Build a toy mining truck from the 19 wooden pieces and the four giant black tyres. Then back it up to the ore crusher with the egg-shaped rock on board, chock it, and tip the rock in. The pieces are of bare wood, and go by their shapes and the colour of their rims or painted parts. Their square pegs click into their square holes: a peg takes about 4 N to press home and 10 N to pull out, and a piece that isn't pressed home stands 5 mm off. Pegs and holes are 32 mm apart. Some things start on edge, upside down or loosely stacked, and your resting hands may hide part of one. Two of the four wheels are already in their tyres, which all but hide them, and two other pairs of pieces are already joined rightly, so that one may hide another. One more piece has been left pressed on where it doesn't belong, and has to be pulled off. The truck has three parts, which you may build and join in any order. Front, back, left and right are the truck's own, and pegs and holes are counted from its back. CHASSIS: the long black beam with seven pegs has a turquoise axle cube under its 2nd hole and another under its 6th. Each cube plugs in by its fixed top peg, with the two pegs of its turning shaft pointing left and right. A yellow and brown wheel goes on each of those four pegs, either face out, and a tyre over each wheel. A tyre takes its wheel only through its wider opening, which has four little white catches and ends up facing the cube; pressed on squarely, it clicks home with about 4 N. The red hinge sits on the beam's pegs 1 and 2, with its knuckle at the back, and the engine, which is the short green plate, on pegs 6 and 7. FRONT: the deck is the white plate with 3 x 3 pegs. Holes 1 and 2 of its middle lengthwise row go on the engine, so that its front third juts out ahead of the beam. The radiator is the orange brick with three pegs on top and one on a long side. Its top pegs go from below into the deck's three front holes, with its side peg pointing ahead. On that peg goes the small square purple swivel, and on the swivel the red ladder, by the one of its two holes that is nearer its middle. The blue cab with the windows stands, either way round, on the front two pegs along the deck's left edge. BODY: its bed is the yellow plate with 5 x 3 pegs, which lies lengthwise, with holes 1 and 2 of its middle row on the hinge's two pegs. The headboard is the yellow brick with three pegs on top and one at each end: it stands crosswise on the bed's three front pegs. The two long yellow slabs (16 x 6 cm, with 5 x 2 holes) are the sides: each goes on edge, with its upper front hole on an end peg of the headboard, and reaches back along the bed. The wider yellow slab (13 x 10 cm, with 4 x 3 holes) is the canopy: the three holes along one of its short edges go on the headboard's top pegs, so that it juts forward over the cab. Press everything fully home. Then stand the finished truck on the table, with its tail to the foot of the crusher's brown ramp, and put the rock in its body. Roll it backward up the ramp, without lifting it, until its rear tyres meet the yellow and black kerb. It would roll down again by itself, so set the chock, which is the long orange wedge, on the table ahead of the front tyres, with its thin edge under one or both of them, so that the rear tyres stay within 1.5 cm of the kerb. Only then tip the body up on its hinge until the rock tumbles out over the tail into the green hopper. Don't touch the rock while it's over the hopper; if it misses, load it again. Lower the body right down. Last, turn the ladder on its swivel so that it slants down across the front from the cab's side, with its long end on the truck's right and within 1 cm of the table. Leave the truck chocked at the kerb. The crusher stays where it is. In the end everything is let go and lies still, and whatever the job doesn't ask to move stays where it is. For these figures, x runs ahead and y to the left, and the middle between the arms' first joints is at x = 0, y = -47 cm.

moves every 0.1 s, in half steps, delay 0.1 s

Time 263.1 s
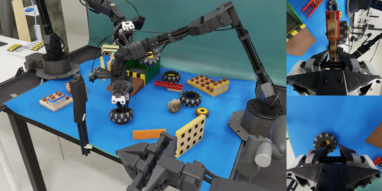C531 R483625443500600499516501599035 L490589484538565434533424444031

R489454503503500510500
R489466503502500508500
R490470503502500508500
R490470503502500508500
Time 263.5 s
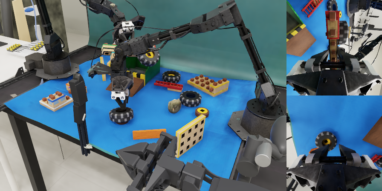C531 R483623443499600499516501599035 L490589484538565434533424444031

R489470503502500508500
R492478502
R496486501
R498492501
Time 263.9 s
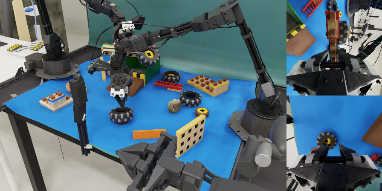C531 R482620443497600500516501599035 L490589484538565434533424444031

R498496501
hold
hold
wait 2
R498496486501480498513
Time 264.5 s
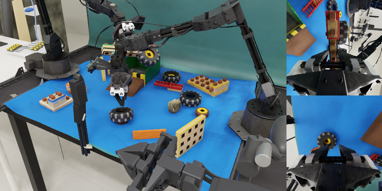C531 R482619444496600500516501599035 L490589484538565434533424444031

R494490475501460496513
R491498457503438495508
R491512442502424493500
R494524454502446493500
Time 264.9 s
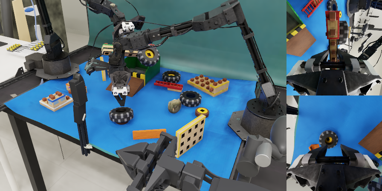C531 R480617439497600501484499599048 L490589484538565434533424444031

R498534473500476494500
R503540491500494494500
R506540498498498494500
R508538498498498494500
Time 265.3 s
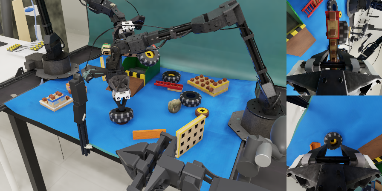C531 R479618436497600501474498596048 L490589484538565434533424444031

R510540497498498492500
R511544497497498490500
R513546496497498490500
R513546496500498492500
